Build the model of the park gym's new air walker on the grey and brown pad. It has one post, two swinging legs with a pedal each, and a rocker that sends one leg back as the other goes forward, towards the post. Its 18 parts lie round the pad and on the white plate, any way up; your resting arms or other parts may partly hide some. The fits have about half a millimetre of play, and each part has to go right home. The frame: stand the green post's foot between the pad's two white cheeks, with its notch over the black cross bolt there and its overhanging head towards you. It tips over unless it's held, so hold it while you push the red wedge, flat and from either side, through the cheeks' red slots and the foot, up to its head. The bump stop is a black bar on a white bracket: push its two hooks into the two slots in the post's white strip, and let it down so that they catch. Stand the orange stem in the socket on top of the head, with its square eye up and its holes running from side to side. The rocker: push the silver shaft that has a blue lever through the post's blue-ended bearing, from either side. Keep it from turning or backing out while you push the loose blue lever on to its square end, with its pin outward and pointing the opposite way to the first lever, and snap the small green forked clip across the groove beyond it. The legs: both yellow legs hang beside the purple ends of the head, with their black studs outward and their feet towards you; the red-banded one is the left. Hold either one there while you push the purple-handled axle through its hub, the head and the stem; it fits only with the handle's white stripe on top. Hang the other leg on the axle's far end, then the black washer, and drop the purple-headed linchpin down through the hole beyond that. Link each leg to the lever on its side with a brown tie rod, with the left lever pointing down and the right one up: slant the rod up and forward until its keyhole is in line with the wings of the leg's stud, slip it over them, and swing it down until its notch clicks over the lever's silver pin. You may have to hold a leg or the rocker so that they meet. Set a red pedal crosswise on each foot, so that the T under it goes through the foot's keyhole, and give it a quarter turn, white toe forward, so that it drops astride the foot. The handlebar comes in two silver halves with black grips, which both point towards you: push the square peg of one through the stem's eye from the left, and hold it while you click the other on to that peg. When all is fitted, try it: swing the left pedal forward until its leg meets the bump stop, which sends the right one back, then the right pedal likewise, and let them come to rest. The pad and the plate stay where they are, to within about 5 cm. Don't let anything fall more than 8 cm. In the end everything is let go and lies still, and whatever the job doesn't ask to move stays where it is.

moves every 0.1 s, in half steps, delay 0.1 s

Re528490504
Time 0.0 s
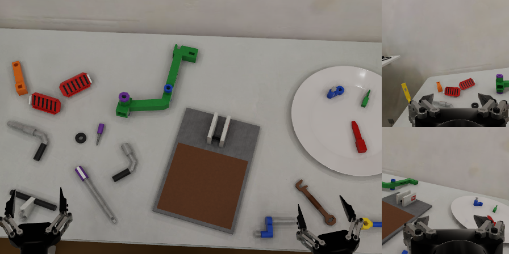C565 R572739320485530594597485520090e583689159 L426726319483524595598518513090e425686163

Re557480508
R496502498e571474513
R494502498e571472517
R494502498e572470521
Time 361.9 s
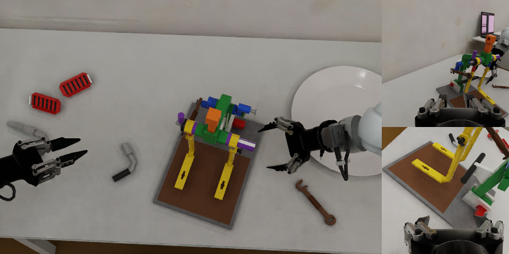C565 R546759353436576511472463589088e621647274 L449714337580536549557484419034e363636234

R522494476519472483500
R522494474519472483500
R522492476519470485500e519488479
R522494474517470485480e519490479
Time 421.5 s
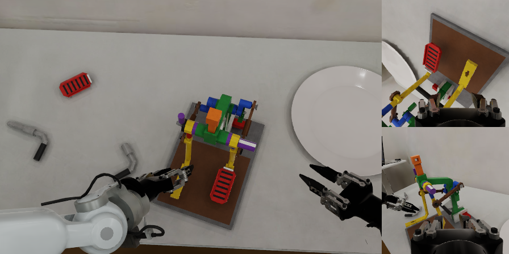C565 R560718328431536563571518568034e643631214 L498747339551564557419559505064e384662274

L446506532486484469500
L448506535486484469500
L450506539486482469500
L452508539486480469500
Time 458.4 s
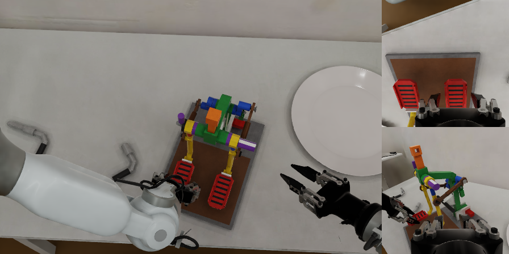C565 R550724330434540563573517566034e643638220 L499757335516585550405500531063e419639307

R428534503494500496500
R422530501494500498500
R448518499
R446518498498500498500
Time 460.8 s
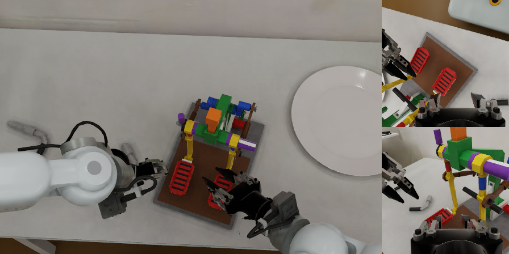C565 R513741334440551562577515562039e632666243 L485739330535590525413541473063e385633284

L470482506482472477500
L472484502481472479500
L474484502481474479500
L472484504482474477500
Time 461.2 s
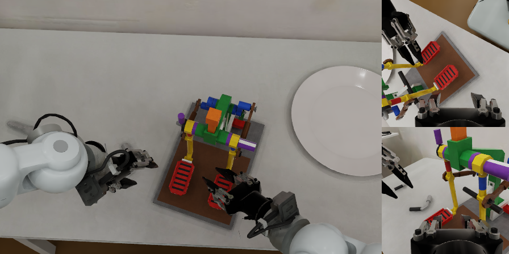C565 R513741334440551562577515562039e632666243 L480735330545587520428549451063e377633275

L470484504482472477500
L470484502480472477500
L472484502480472477500
L470486504483472479500
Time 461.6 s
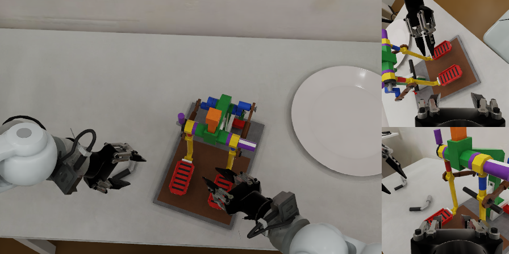C565 R513741334440551562577515562039e632666243 L475731331556581518448551432063e372634266

L470486502483474479500
L470484502480474477500
L468484502480472477500
L470486502483472479500
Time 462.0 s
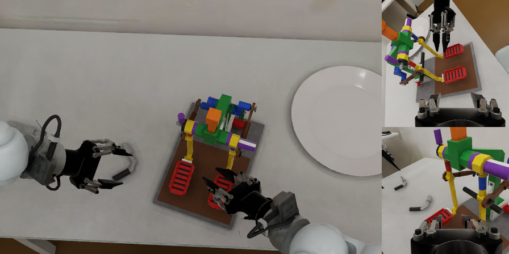C565 R513741334440551562577515562039e632666243 L470728331565573519470548417063e368634257

L470486500483472479500
L470486500480474477500
L470486502480474477500
L468488502480472477500
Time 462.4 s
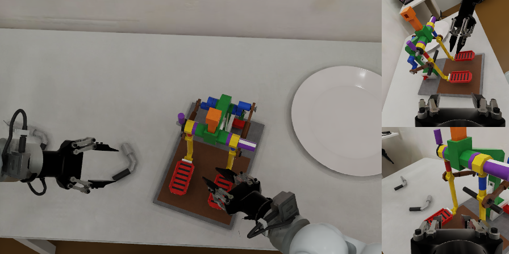C565 R513741334440551562577515562039e632666243 L465724331573564523495539408063e365634249

L470488500482472477500
L468490498483474479500
L470488498480474477500
L470488498480474477500
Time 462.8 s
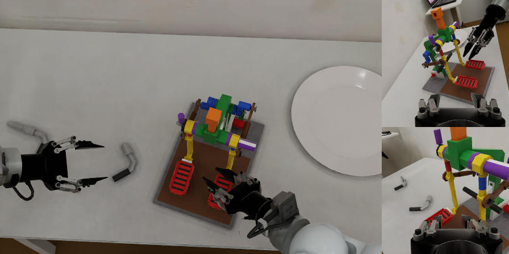C565 R513741334440551562577515562039e632666243 L459720332578555530519525405063e364634243

L468490496480474477500
L468490496480474477500
L470492496480474477500
L474492496483478481500
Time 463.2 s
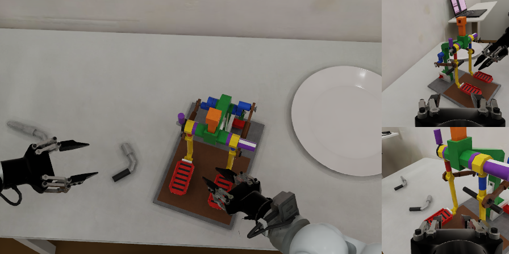C565 R513741334440551562577515562039e632666243 L454716332581545538539507408063e363633236

L480498495489486487500
L484498497491488489500
L486498497489488489500
L484498497489488491500
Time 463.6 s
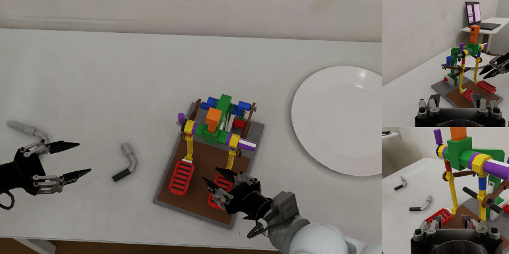C565 R513741334440551562577515562039e632666243 L450714332581539544549495413063e362633233

L486500495491490493500
L488500495491490491500
L490498495491490489500
L492500495496494494500
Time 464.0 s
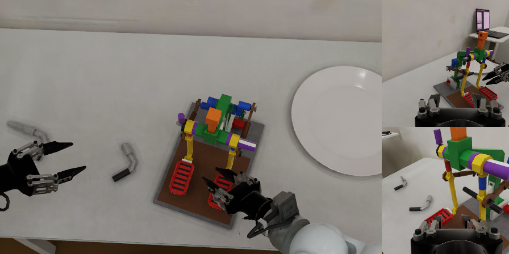C565 R513741334440551562577515562039e632666243 L448713332580536548555486418063e362633230

L496504494
L500504496
L500504496
L500504496
L500504496
L500502496
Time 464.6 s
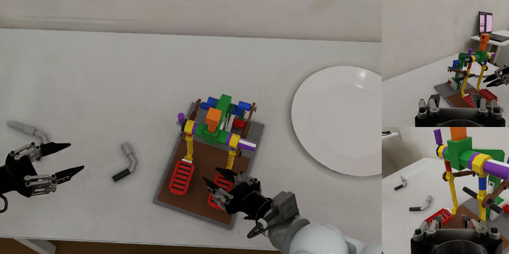C565 R513741334440551562577515562039e632666243 L447713332580536549557485419063e362632229

hold
Re501480522
Re501460544
Re500448554
R500498504e496446558
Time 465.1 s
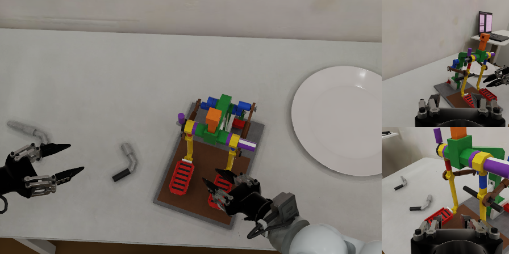C565 R513741333440551562577516562039e632662247 L447713331580536549557485419063e362632229

R500496506e493450553
R507492512
R511496509
R510500505
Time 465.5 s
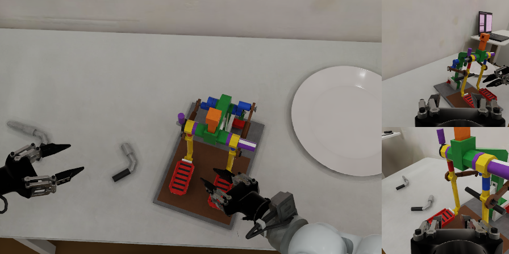C565 R512740333439551561576515563039e631657254 L447713331580536549557484419063e362632229

R508502501
R504502502
hold
hold
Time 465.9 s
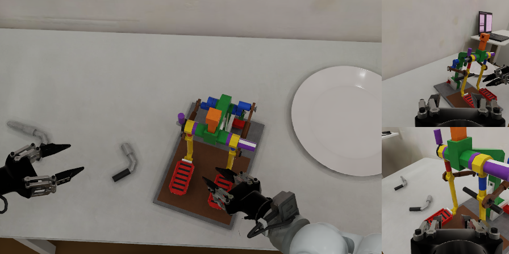C565 R513741334440551562577515562039e631655255 L447713331580536549557484419063e362632229

hold
R482508505500502498500
R463514510
R437520510498500496500
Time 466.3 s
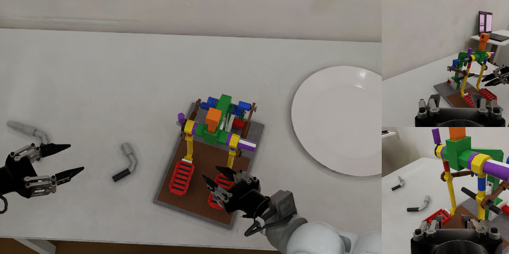C565 R512742335441551563578514561039e630656257 L447713331580536549557484419063e362632229

R429524515498502494500
R431516515
R429518513498500496500
R431522517498502494500
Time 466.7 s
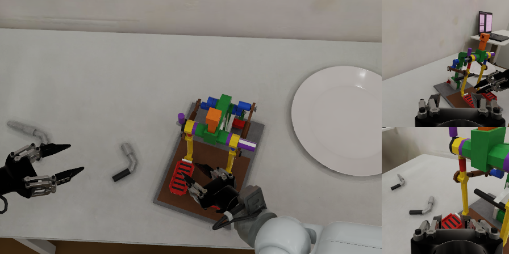C565 R500746338445554563580512559039e621663267 L447713331580536549557484419063e362632229

R421516513498502496500
R423522513496502494500
R423526513496502494500
R425526515498502494500
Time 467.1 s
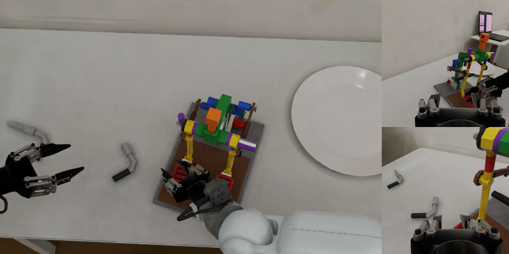C565 R488751342449558564582509557039e609669276 L447713331580536549557484419063e362632229

R450516505
R458516503498500498500
R466522508498502496500
R462522506498502496500
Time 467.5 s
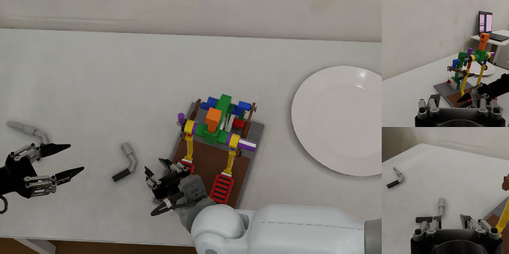C565 R479755344452561563583507555039e598674281 L447713331580536549557484419063e362632229

R466518504
R472514504498500498500
R484508501
R488508501498502498500
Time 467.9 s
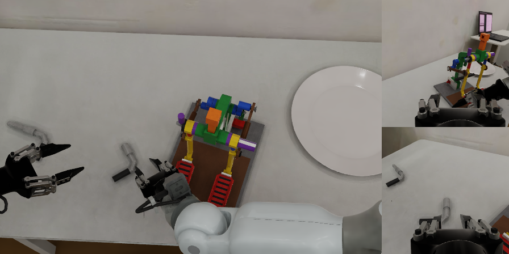C565 R473758345454562563583506555039e592676284 L447713331580536549557484419063e362632229

R492512501
R488512501
R490514501
R490514501498500498500
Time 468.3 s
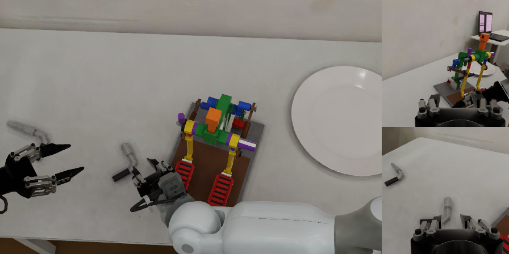C565 R472760346455563563584506554039e589678284 L447713331580536549557484419063e362632229

R490512499
R492504499
hold
hold
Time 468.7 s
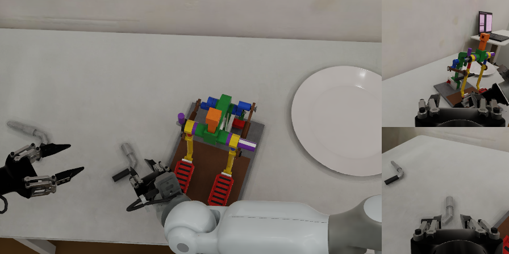C565 R470762346456564563584506554039e587678285 L447713331580536549557484419063e362632229

hold
R493508511500502500500
R483514523
R474518534498504500500
R472518536
